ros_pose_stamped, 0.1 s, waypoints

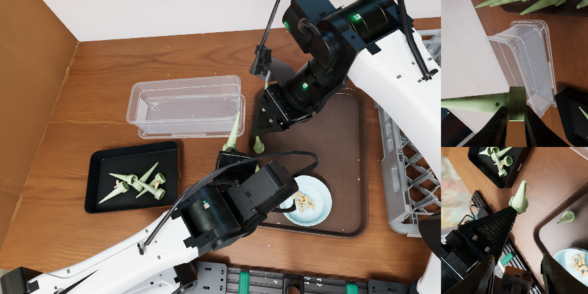R 274 60 273, -23 62 -75, 56 -55 -62, 38. L 244 132 203, 79 21 -58, -61 27 -74, 14. Camera 40 24 754, 37 22 -91, 10 -98 -19
right_pose: {position: {x: 0.2742, y: 0.0604, z: 0.2734}, orientation: {x: -0.880, y: -0.317, z: 0.001, w: 0.354}}
right_gripper: {position: 0.0380}
left_pose: {position: {x: 0.2442, y: 0.1325, z: 0.2027}, orientation: {x: -0.572, y: 0.678, z: -0.195, w: 0.418}}
left_gripper: {position: 0.0136}

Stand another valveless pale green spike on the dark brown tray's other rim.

right_pose: {position: {x: 0.2734, y: 0.0616, z: 0.2730}, orientation: {x: -0.878, y: -0.320, z: 0.002, w: 0.356}}
right_gripper: {position: 0.0390}
left_pose: {position: {x: 0.2451, y: 0.1300, z: 0.2106}, orientation: {x: -0.570, y: 0.674, z: -0.207, w: 0.423}}
left_gripper: {position: 0.0073}
